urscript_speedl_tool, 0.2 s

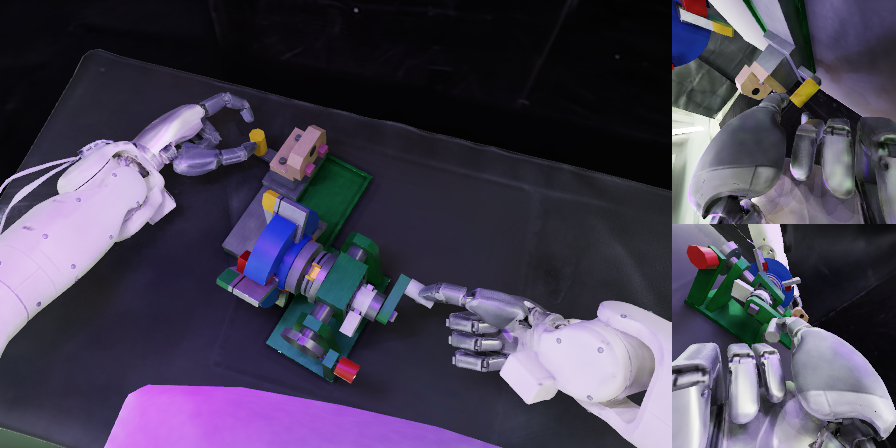R 107 680 197, -97 1 26, -1 -100 -1, 16, tips -41 -81 196, -39 -105 197, -21 -75 99, -2 -79 92, 15 -87 82. L -130 717 453, 85 50 14, -17 1 99, 36, tips -48 75 198, -47 121 200, -20 75 102, 0 77 96, 19 83 84. Camera 796, 0 92 40, 100 0 0

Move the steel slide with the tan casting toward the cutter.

speedl(in_tool([0.000, 0.000, 0.000, 0.00, 0.00, 0.00]), a=5) # right
rq_move(255) # right
set_thumb([0.000, 0.000, 0.000]) # right
set_index([0.000, 0.000, 0.000]) # right
set_middle([0.000, 0.000, 0.000]) # right
set_ring([0.000, 0.000, 0.000]) # right
set_little([0.000, 0.000, 0.000]) # right
speedl(in_tool([0.000, -0.002, 0.016, 0.00, 0.00, 0.00]), a=5) # left
rq_move(161) # left
set_thumb([0.000, 0.000, 0.000]) # left
set_index([0.000, 0.000, 0.000]) # left
set_middle([0.000, 0.000, 0.000]) # left
set_ring([0.000, 0.000, 0.000]) # left
set_little([0.000, 0.000, 0.000]) # left
